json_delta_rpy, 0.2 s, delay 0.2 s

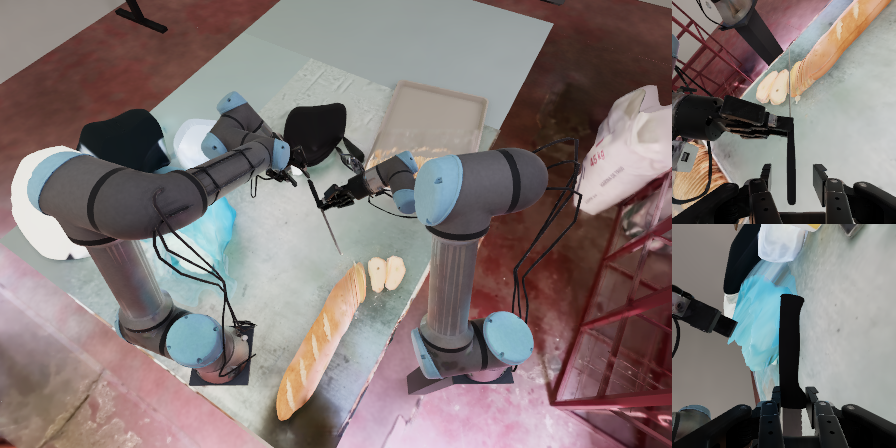R 453 78 204, -19 86 -47, 18 -44 -88, 28. L 511 146 274, -23 -54 -81, -31 83 -47, 46. Camera -170 15 1193, 49 2 -87, 0 -100 -2

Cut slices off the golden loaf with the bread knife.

{"right": {"grip": 0.00}, "left": {"position": {"x": 0.3, "y": 0.4, "z": 0.0}, "grip": 0.51}}
